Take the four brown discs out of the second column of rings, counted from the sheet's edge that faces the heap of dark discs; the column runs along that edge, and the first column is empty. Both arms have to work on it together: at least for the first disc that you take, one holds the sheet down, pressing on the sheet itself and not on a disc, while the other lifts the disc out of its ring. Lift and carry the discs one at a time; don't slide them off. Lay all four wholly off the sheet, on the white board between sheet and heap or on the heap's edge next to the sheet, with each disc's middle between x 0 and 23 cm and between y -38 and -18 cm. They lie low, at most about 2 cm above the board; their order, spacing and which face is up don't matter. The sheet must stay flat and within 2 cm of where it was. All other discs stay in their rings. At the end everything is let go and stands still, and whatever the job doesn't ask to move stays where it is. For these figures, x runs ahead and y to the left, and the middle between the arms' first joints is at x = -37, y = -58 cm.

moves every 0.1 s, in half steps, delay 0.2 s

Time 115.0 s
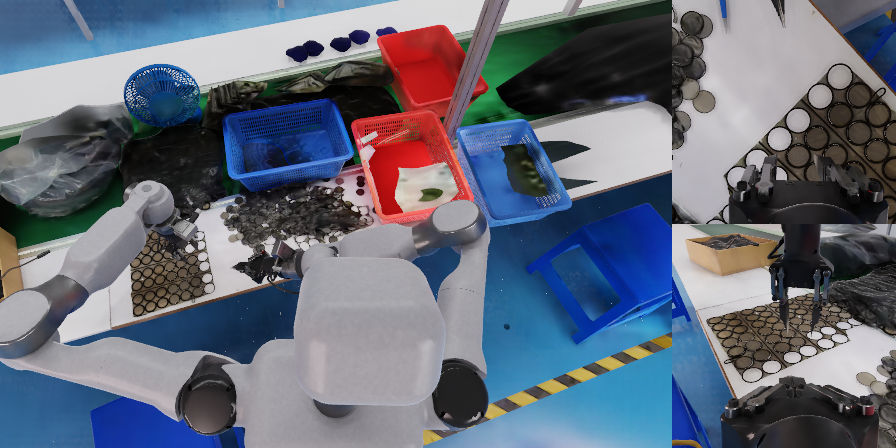C561 R420772363413548513515502599000e570697356 L396778374501600499454500411041e367679292

R442528509500494502500
R464518512
R476514508 Le505482505
R491508505 Le503482505
R498504502
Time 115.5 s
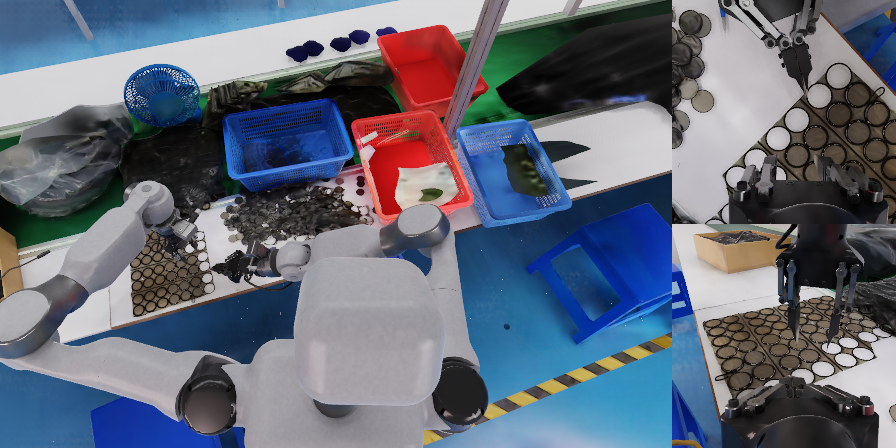C561 R407778365412547510512501599000e555702357 L396778374501600499454500411041e367679292

hold
hold
R494508501
R490516500
R490522498
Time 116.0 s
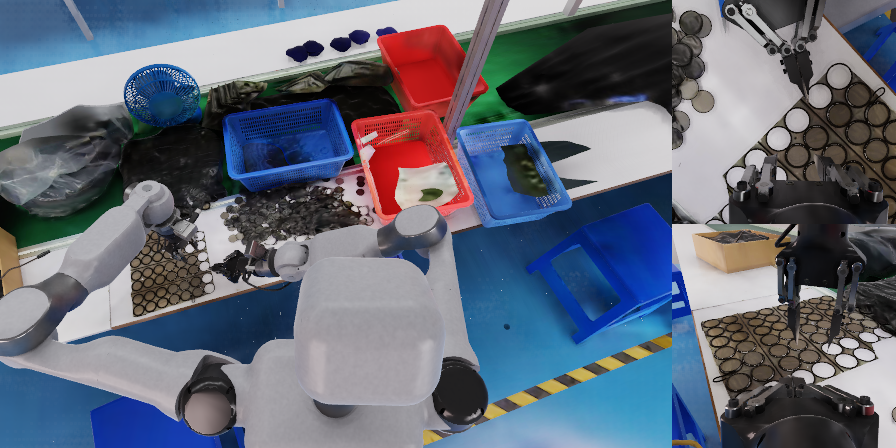C561 R406778366412547510512501599000e554704357 L395778374501600499454500411041e368677292

R492522501
R494518501
R492516499
R492518499
R492520499
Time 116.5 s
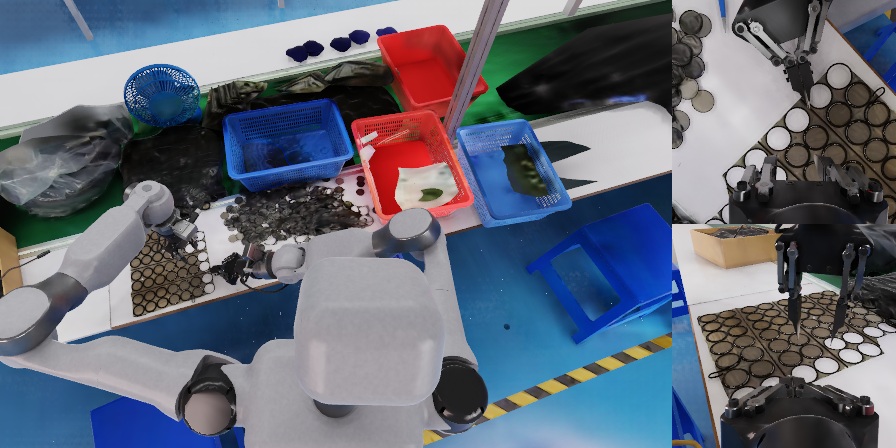C561 R404783365412547510512501599000e551707356 L395778374501600499454500411041e368677292

R498518498
R502514498
R505512497
R505510497
R505510497
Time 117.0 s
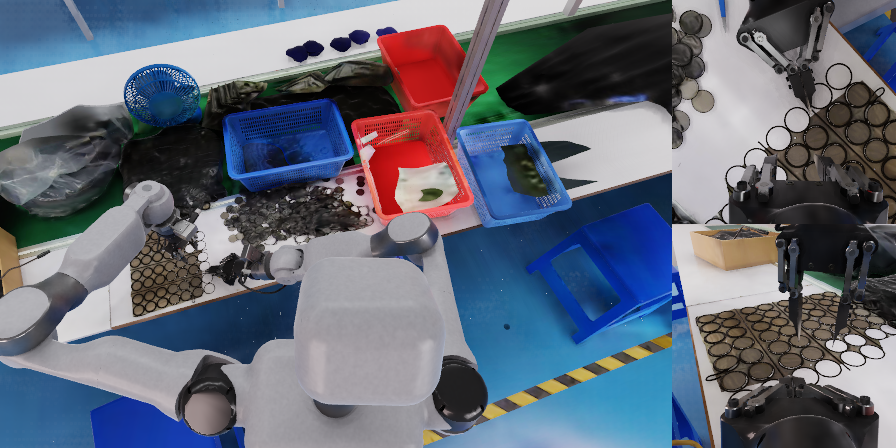C561 R402783366411545510512501599000e551710356 L395778374501600499454500411041e368677292

R505508497
R505508497
R505508497
R505508497
R505508497
R505508497
R505508497
R505508497 L498506502
R505508497 L494510501
R505506497 L492514499
R505506497 L490516498
R505506497 L490516498
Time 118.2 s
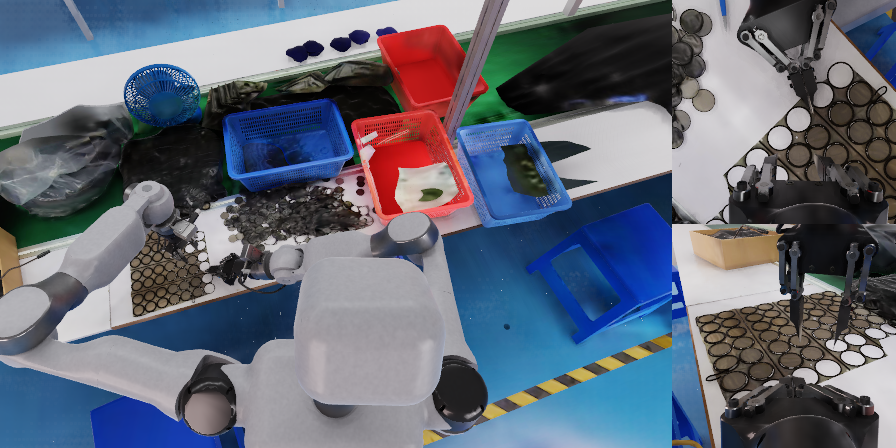C561 R402783366412546510512501599000e551710356 L395779375501600500454500411041e368677293

R504506499 L492514499
R504506499 L494512497e505488507
R504506499 L496510497e505486507
R504506499 L496506499
R504506499 L498506500
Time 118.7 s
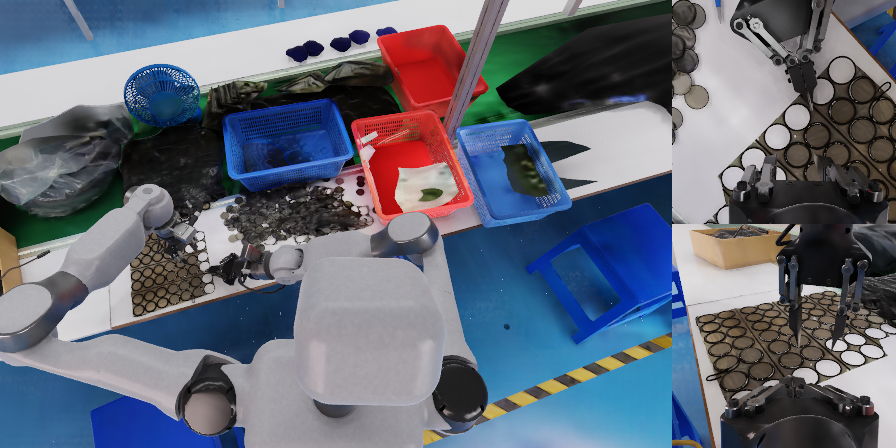C561 R402783366412546510512501599000e551710356 L394782375501600499454500411041e368676293

R504506499 L500506500
R504504499 L498506498
R504504499 L498506498
R502504498 L498508498
R502504498 L498508498
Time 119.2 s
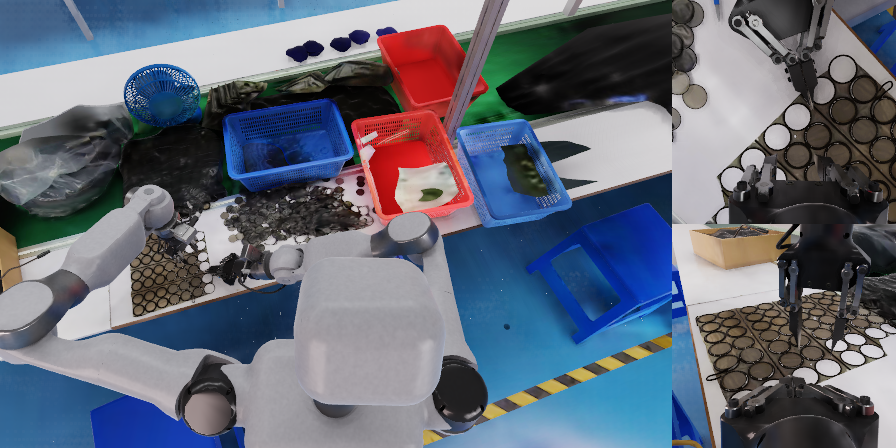C561 R402783365412546510512501599000e551709356 L394783375501600500454500411041e368675294

R502504498 L498508500
R502504498 L500500500
R502502498
R502502498
hold
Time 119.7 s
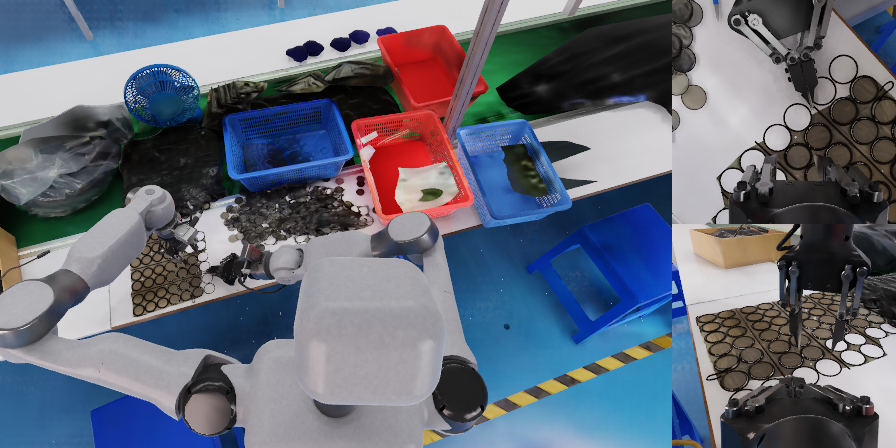C561 R402783365412546510512501599000e551709356 L394783375501600499454500411041e369675295

L500502500500500500478
L500504500500500500478
L500504502500500500484
L500502500500500500495
L500502500500500500494
L500502500500500500494
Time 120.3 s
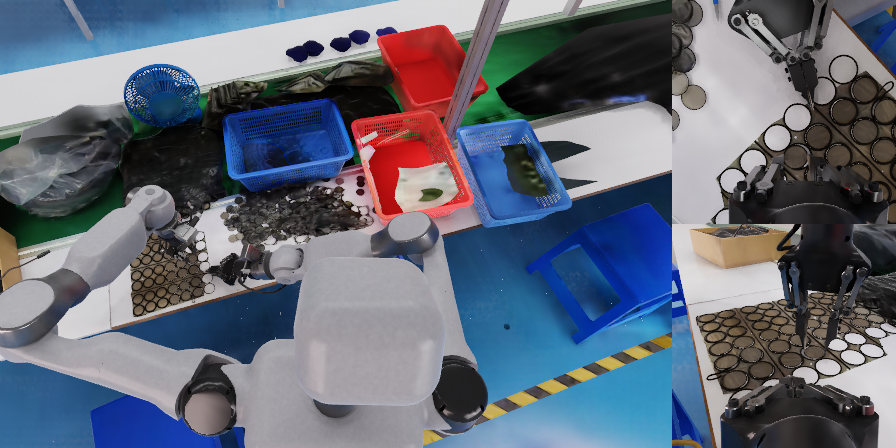C561 R402783365412546510512501599000e551709356 L394783375501600499454500411026e369675295

L500502500500500500504
L500490500
L500478500
R502500498 L511468518
L524464538
L540470565
L550482579
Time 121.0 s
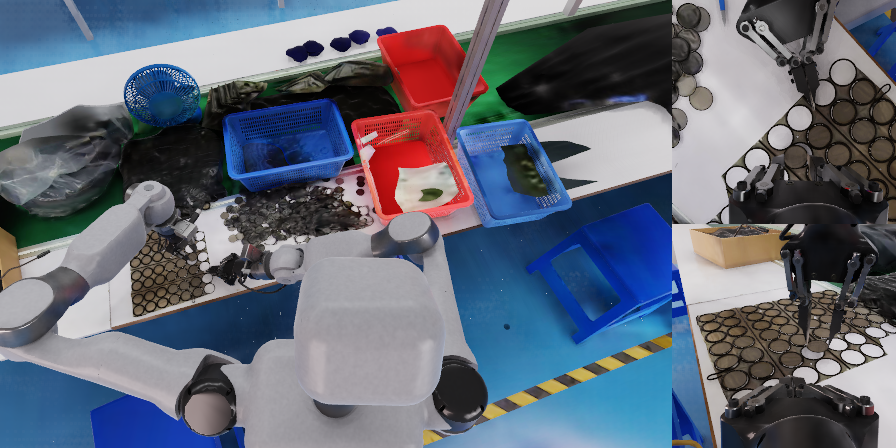C561 R403783365412546510512501599000e551709356 L396778378501600499454500411026e371673299

L553502585
L551518585e560478595
L535528560e548490570
L517530535
L502528512
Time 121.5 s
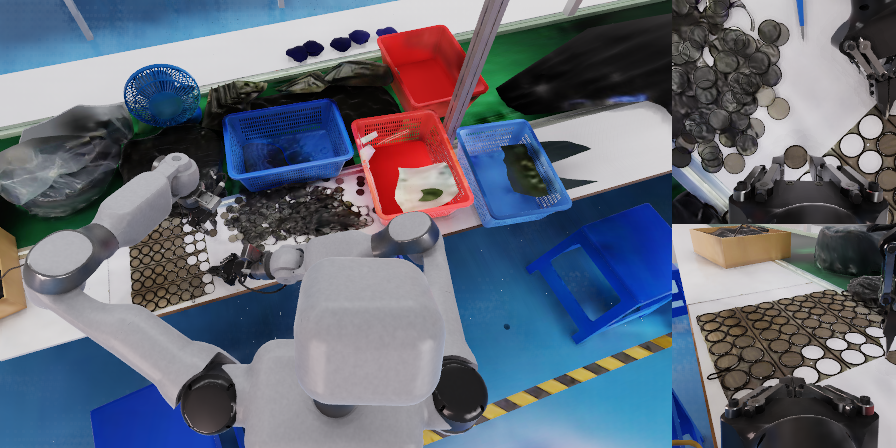C561 R403783365412547510512501599000e551709356 L410778397501600500453500411026e381668316

L501522504
L500512500502500500515
R500500500 L500504500502500500515
L500500498500500500512
hold
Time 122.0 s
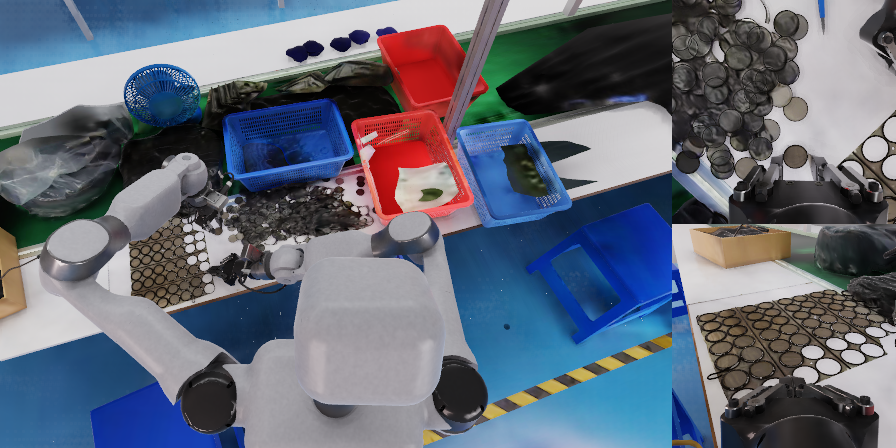C561 R403783365412547510512501599000e551709356 L410783399501600500454500411036e384668321

hold
R500498500
R504486499 L500492500
R508474499 L500484500
R535452497 L489476478
R559432495 L481472454
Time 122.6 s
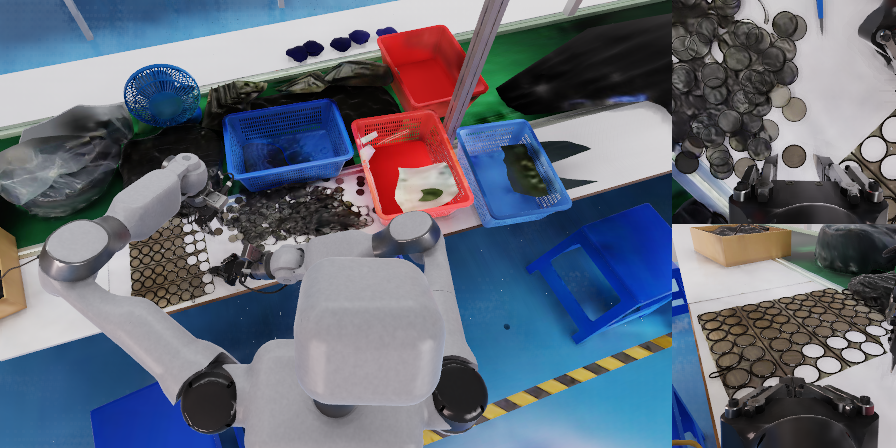C561 R404782365413548509511501599000e555707356 L410782399500600500454500411040e382668318

R577434490502498502540 L464478417500502500500
R578442482501496504540 L458486394
R584452483501498504533 L456500384
R586460481502500502513 L461508387500504498500
R578466482 L475512417
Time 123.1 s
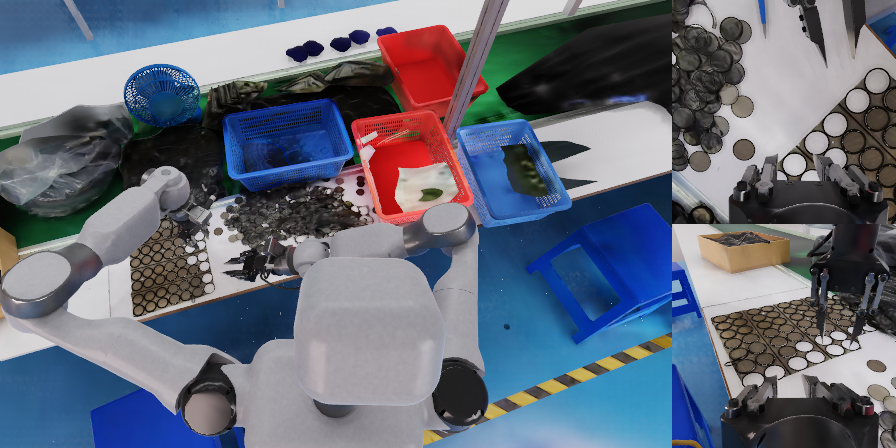C561 R424771363413548510511501599038e572698355 L400777379500600500453500412040e373670301

R567468484 L490512450e482524447
R546476489 L497504481e497502481
R526480492 L499502494
R509486495
R500490500
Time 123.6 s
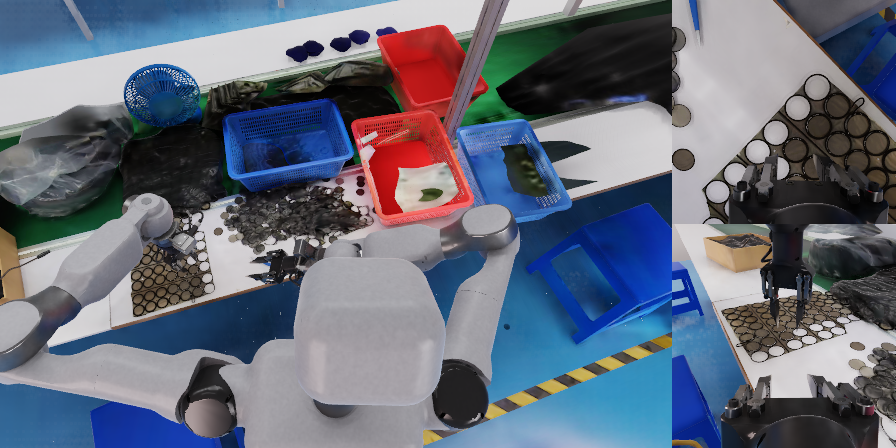C561 R440766360413548510511501599040e588692350 L396779367501600500452500412040e366676286

R496490501
R496490501
R496490501
R495490503
R496492501
R498494502
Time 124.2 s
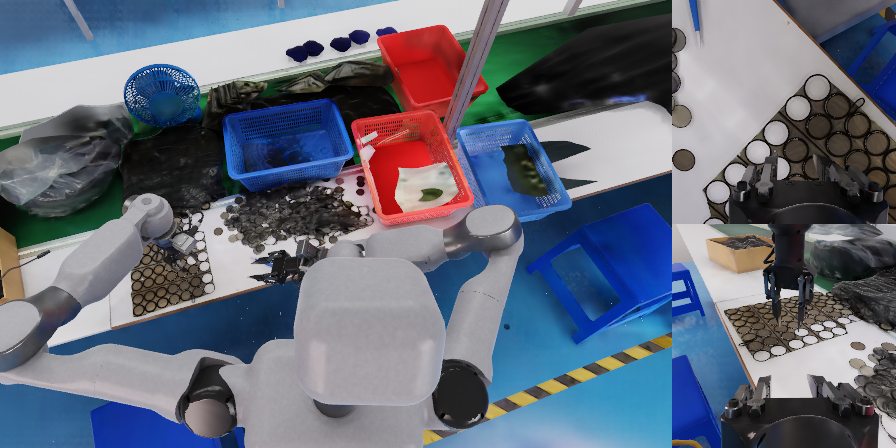C561 R440766360412547510511501599040e589692350 L396779367501600500452500412040e366676286

R498496502
R498496502
hold
hold
hold
hold
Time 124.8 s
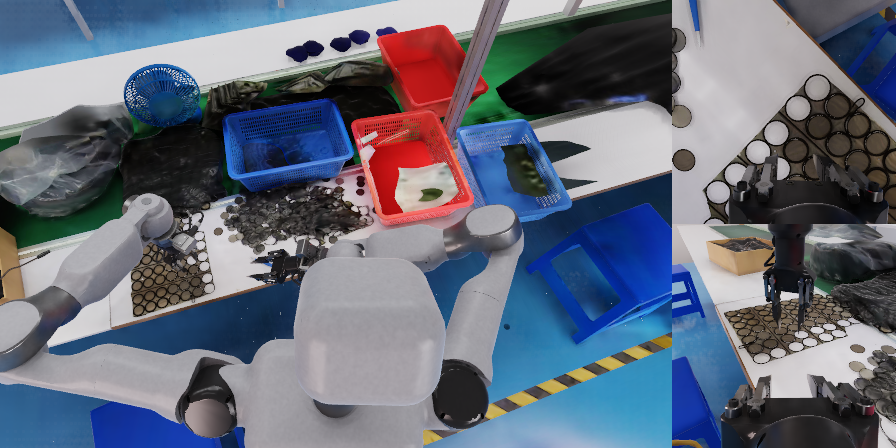C561 R440765360412547510511500599040e589692350 L396779367501600500452500412040e366676286

L500510498
L502520498
L501522496
L499518496
L498510498
L498506498e505488507
L498506500498498500480e505486509
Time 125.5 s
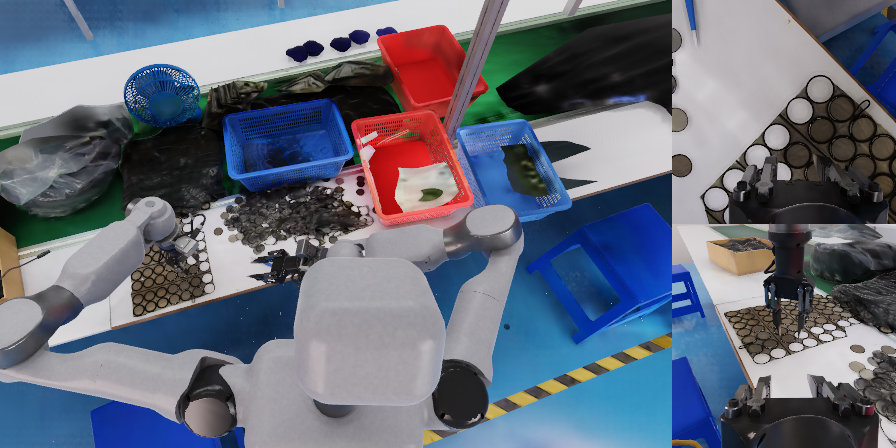C561 R440765360412547510511500599040e589692350 L396783367501600500452501412040e367676287

L496504499498498500480
L496504499500500500485
L500502500500500500494
L500502500500500500494
L500502500500500500494
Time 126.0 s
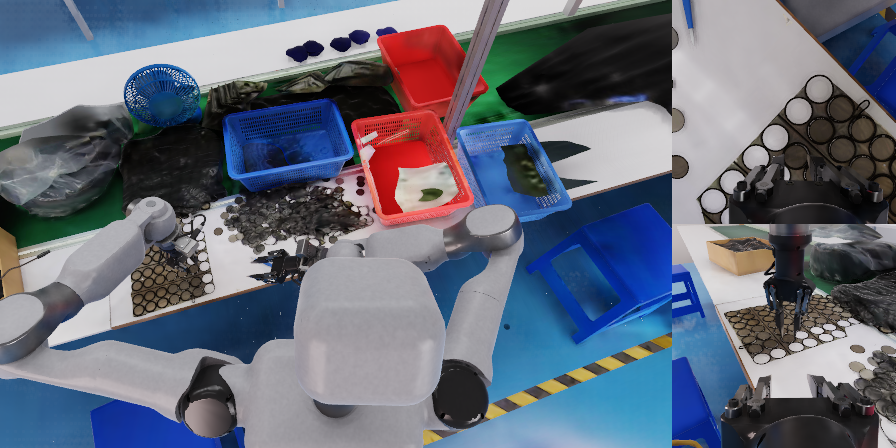C561 R440765360412547510511500599040e589692350 L396783367501600499452500412026e367674288

L500502500500500500504
L500490500
L500478500
L511468518
L527464537
L541470561
L551482575
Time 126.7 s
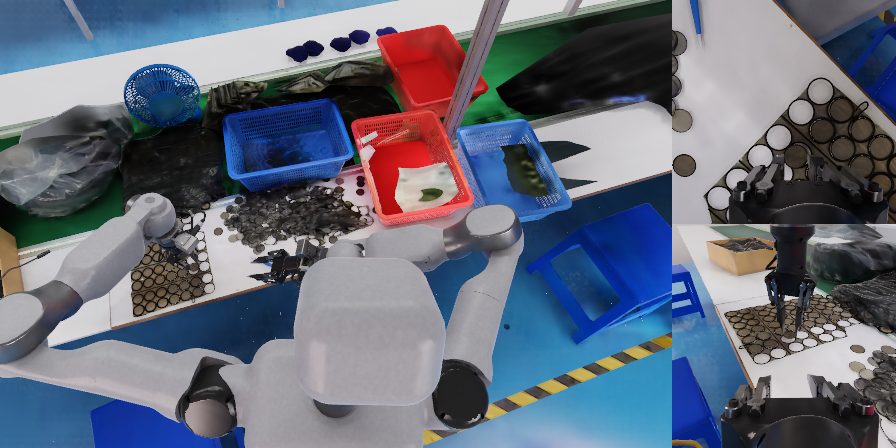C561 R440765360412547510511500599040e589692350 L399778370501600499452500412026e370671292

L554500579
L554516579
L538526555
L521530534
L506526513
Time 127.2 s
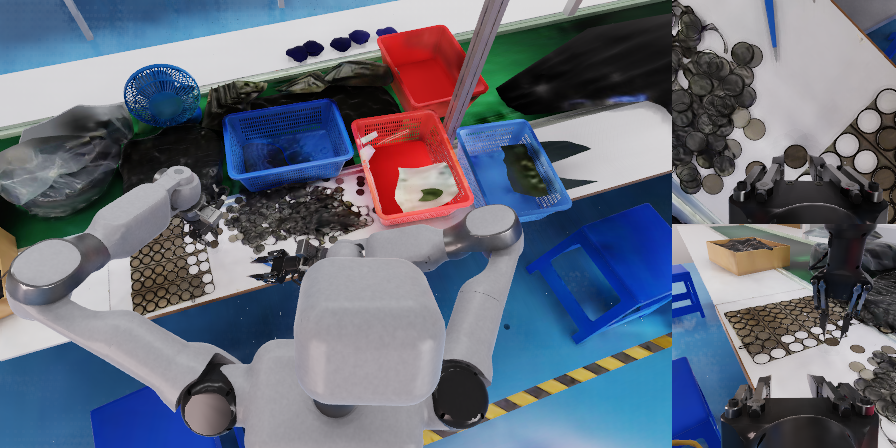C561 R440765360412547510511500599040e589692350 L412779387501600500451500413026e379664311

L503520505
L500510502500498500516
L500502500500500500515
L500498502500500500512
hold
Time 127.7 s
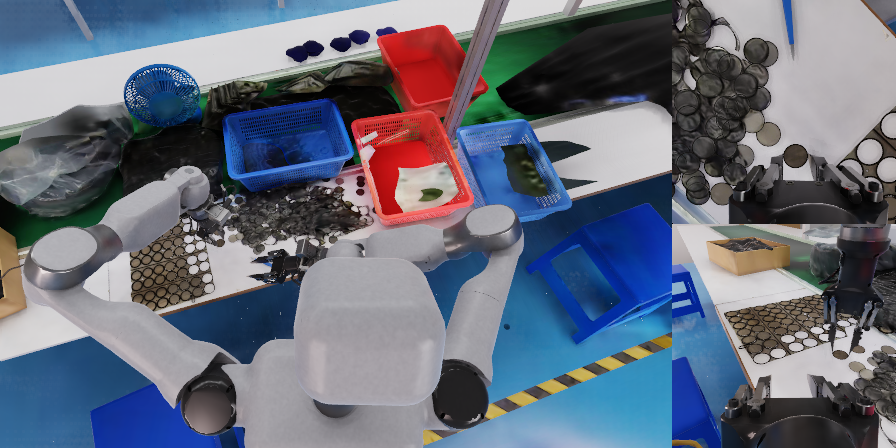C561 R440765360412547510511500599040e589692350 L413783389501600499452500412037e381665316

hold
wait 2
L500492500
L500484498
L491474478
L481470454
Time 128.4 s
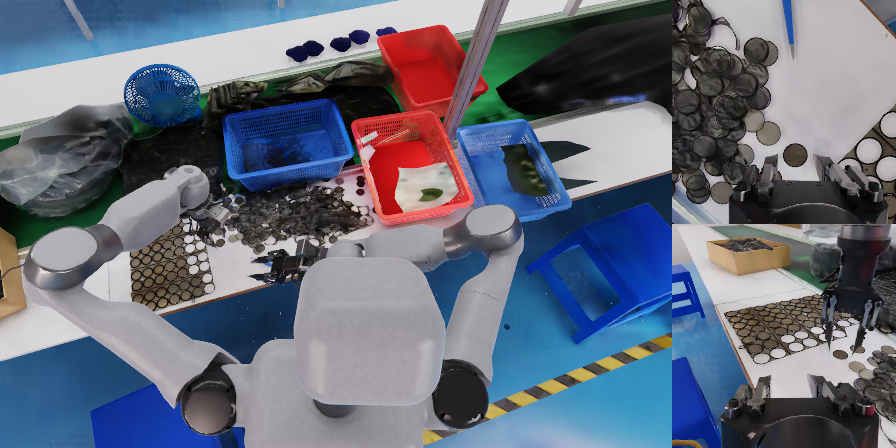C561 R440765360412547510511500599040e589692350 L412782389501600499452500412040e380665312

L464478417
L456486392
L458500382
L461508387
L476512419
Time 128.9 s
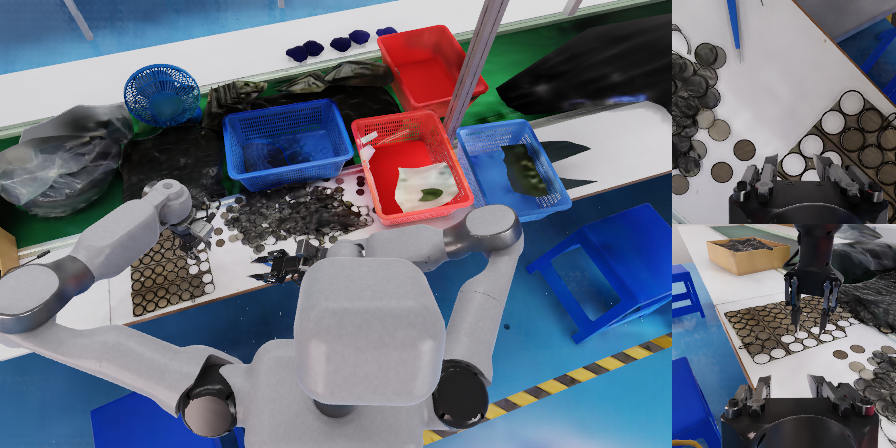C561 R440765360412547510511500599040e589692350 L403777369500600499452499412040e371670294

L492510450
L497502481
L503502494
hold
hold
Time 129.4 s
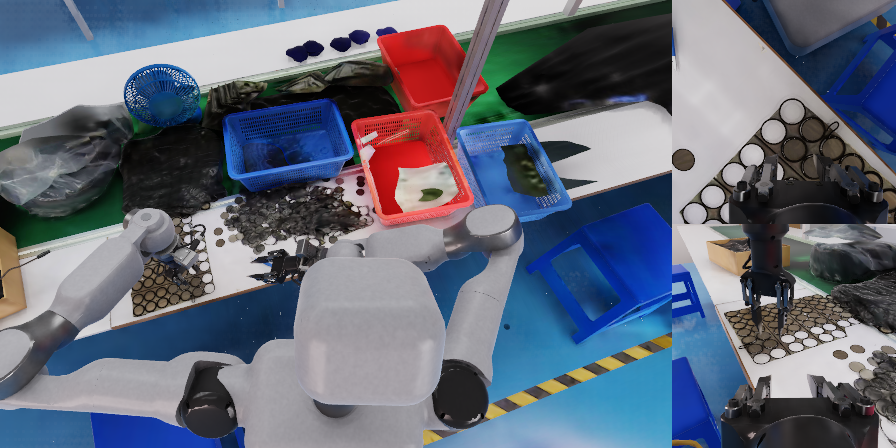C561 R440765360412547510511500599040e589692350 L399779357501600499452500412040e364683277

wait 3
L502512498
L504522499
L501524496
L499518496
L496510497
L496506499
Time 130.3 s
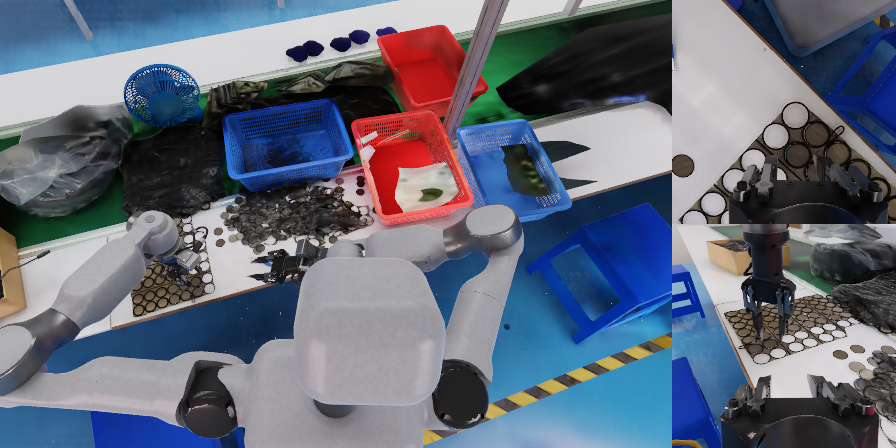C561 R440765360412547510511500599040e589692350 L400782357501600500452500412040e364682278

L496504499500500502480
L498506498500500502480
L498506498500500500485e502486502
L500504498500500500495e502488502
L498502498500500500494
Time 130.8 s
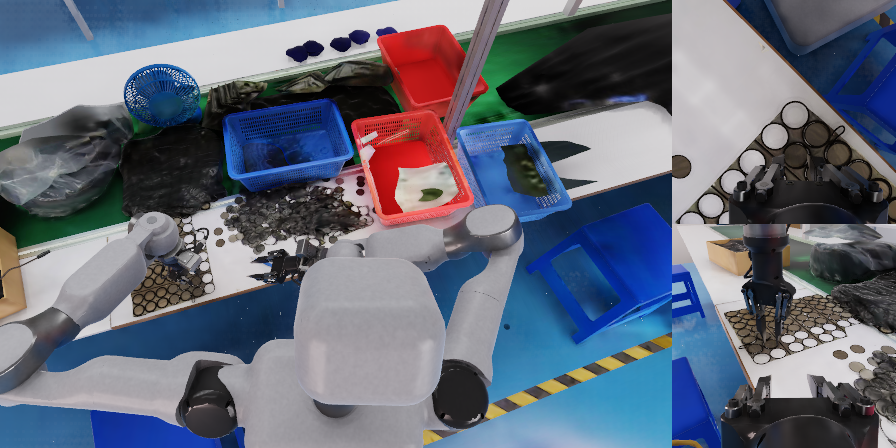C561 R440765360412547510511500599040e589692350 L399783357500600500452500412025e365682278

L498502498500500500494
L500502498500500500505
L500490498
L498478498
L511468518
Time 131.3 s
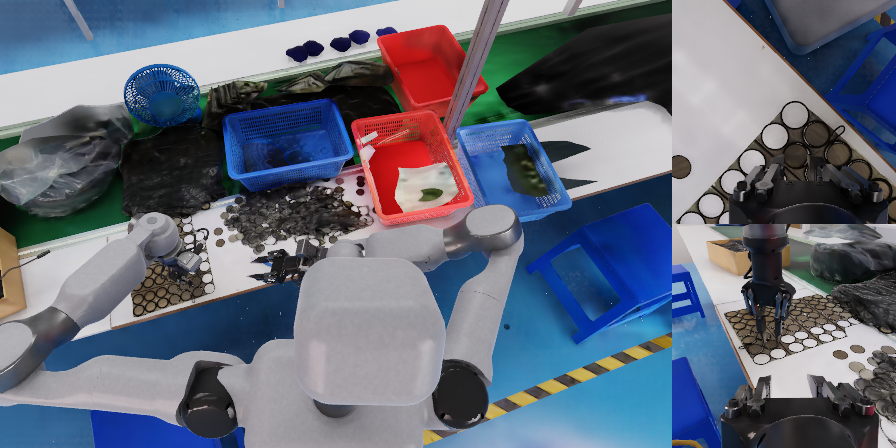C561 R440765360412547510511500599040e589692350 L399783357500600500452500412025e365679280

L526462539
L537470562e537402589
L547484576e550404609
L548502580
L550516581
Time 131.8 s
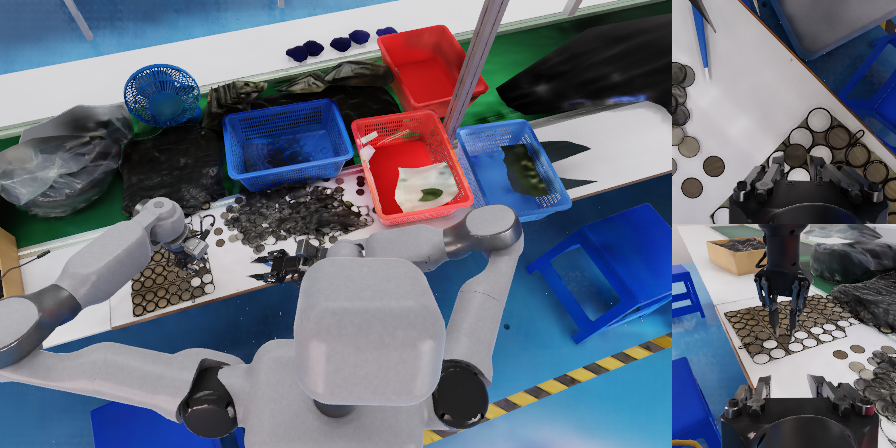C561 R440765360412547510511500599040e589692350 L408776367501600500452501412025e370669290

L536526556
L521528536
L508526513
L503518507
L499510504500498500516
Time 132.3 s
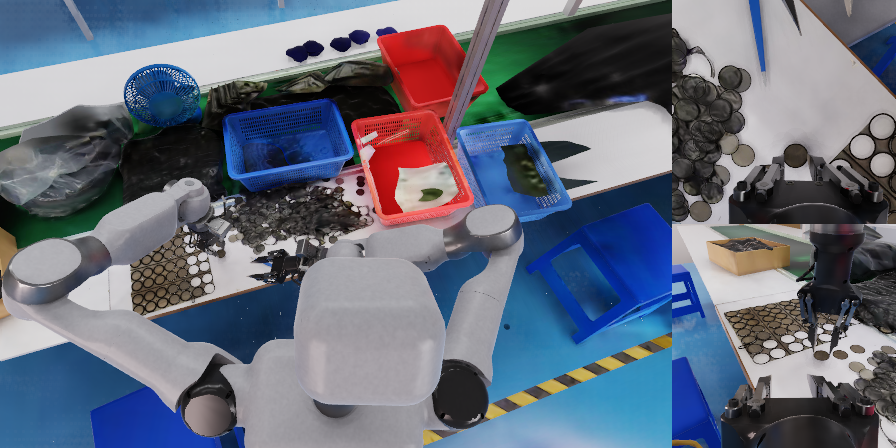C561 R440765360412547510511500599040e589692350 L416782379501600500452500413025e379661309

L499504504500500500516
L501500504500500500512
L502498502
L502498502
hold
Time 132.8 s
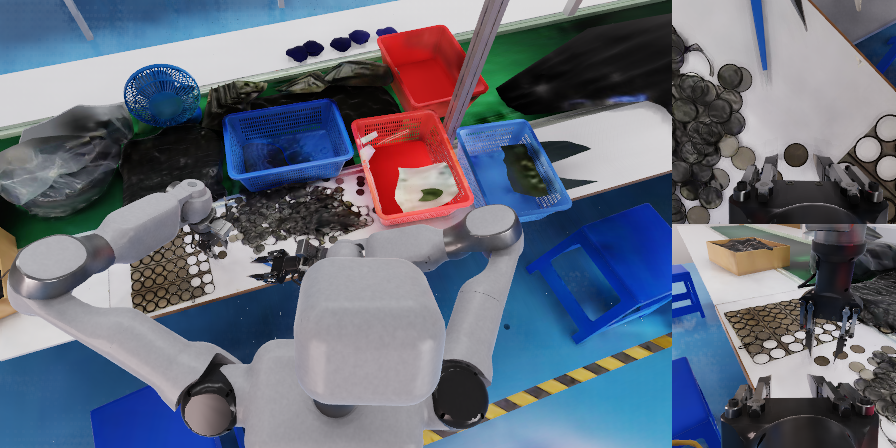C561 R440765360412547510511500599040e589692350 L416783379500600499452500412040e380661310

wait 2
L500490500
L500484500
L491474480500488500500
L481470456500478498500
L466478422500464498500
L457488398500454500500
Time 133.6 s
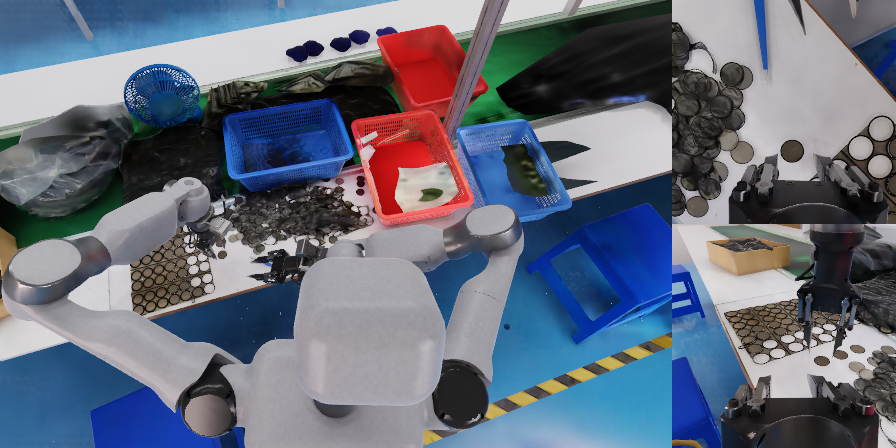C561 R440765360412547510511500599040e589692350 L413779376500600499459500409040e376664302

L459500388500454498500
L466506393501456496500
L482512424501468496500
L501510458503480494500
L504502486503492496500
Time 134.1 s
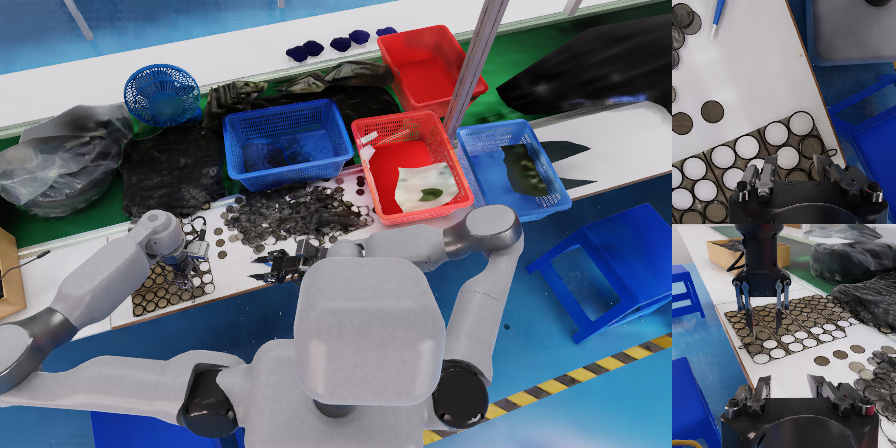C561 R440765360412547510511500599040e589692350 L402779351500600499497499400040e365683275

L508500499
hold
hold
hold
hold
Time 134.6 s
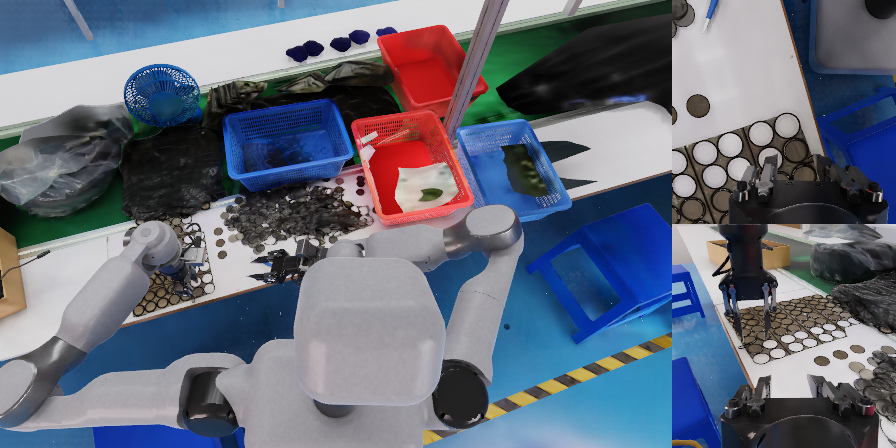C561 R440765360412547510511500599040e589692350 L402779349501600500501500400040e364698268

L500512498
L500522498
L500522498
L501516496e499480504
L498510498
L498506498
L498504500500500500479
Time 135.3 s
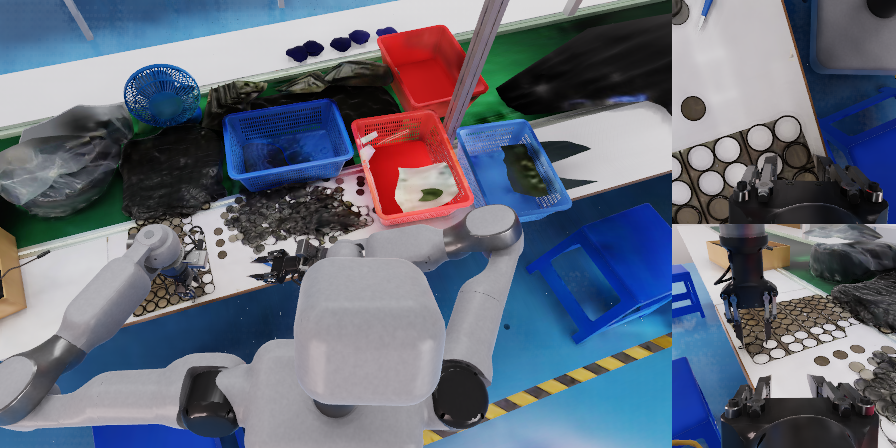C561 R440765360412547510511500599040e589692350 L403783349501600500500500400040e364697268

L498504500500500500479
L498504498500500500485
L500504502500500500495
L500502502500500500494e500490502
L498502500500498500494
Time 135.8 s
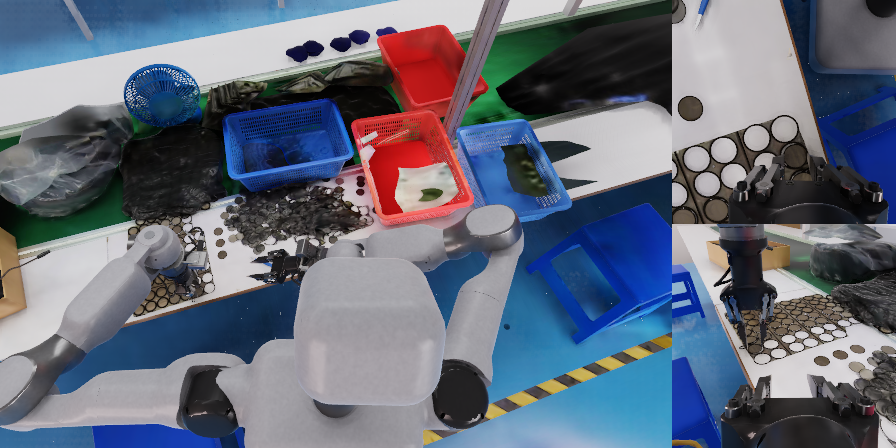C561 R440765360412547510511500599040e589692350 L403783349501600500500500400026e364696268

L498502498500498500504
hold
L498488500
L498476500
L513466520
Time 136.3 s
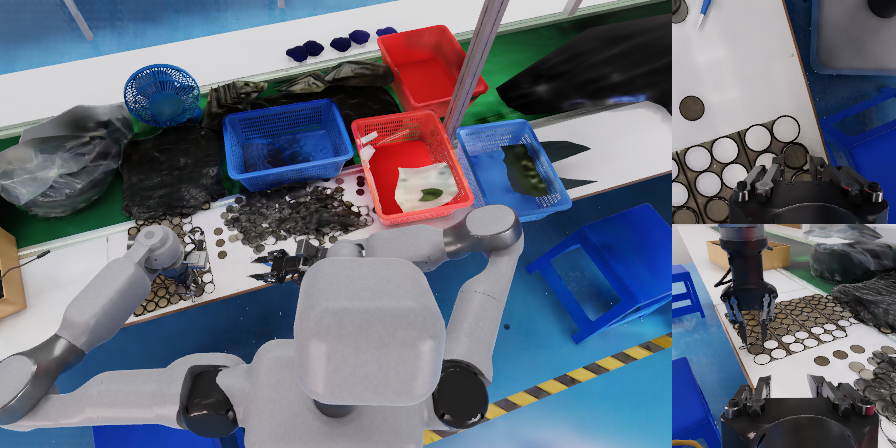C561 R440765360412547510511500599040e589692350 L402783348501600499501499400026e364692270

L527464537
L534472554
L544486566
L547504572
L551518573
